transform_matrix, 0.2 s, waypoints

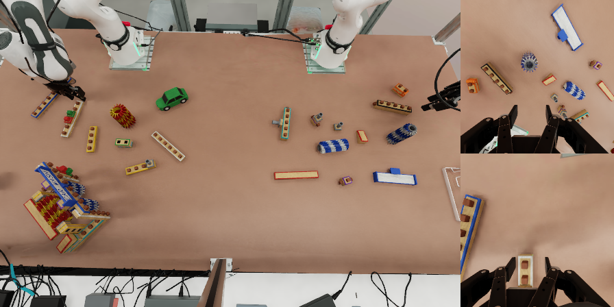R 270 -707 45, -4 2 -100, 15 99 1, 57. L 405 739 253, -12 -29 -95, 70 -70 12, 57. Camera 839 24 935, -32 0 -95, -1 100 0
right matrix: -0.988 0.147 -0.044 0.270 0.146 0.989 0.016 -0.707 0.046 0.009 -0.999 0.045; gripper: 0.057
left matrix: 0.699 0.704 -0.124 0.405 0.653 -0.699 -0.291 0.739 -0.292 0.122 -0.949 0.253; gripper: 0.057

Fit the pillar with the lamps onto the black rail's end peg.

right matrix: -0.988 0.152 0.000 0.283 0.152 0.988 -0.001 -0.721 -0.001 -0.001 -1.000 0.051
left matrix: 0.588 0.802 -0.108 0.385 0.734 -0.585 -0.345 0.774 -0.340 0.123 -0.932 0.208
